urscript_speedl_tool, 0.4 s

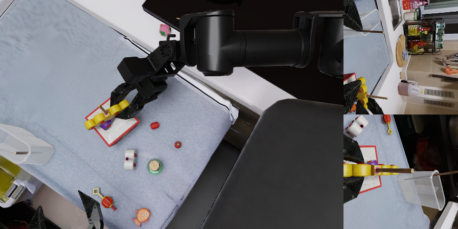R -149 786 191, -65 65 -39, -52 0 86, 22. L -242 670 -21, -36 17 92, 93 0 37, 84. Camera 926, 0 97 22, 100 0 0

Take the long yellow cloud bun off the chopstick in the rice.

speedl(in_tool([0.028, 0.000, -0.024, 0.00, 0.00, 0.00]), a=5) # right
rq_move(255) # right
speedl(in_tool([0.000, 0.000, 0.000, 0.00, 0.00, 0.00]), a=5) # left
rq_move(27) # left
